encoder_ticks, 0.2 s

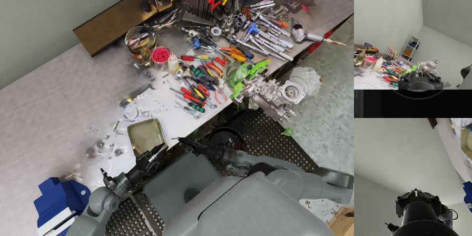R joints 63 -48 -155 133 132 -23 -39, 291 -90 286, 73 54 42, -3 64 -77, 9. L joints 147 15 -92 -130 -98 -3 29, 302 -21 308, 14 -99 -1, -86 -12 50, 25. Camera 184 6 1103, 22 -16 -96, -59 -80 0
2763,1499,281,3565,3554,1789,1602,9,3715,2219,1002,567,932,2011,2372,25

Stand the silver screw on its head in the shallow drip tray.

2782,1490,270,3560,3552,1783,1602,0,3717,2229,1001,569,928,2007,2369,24
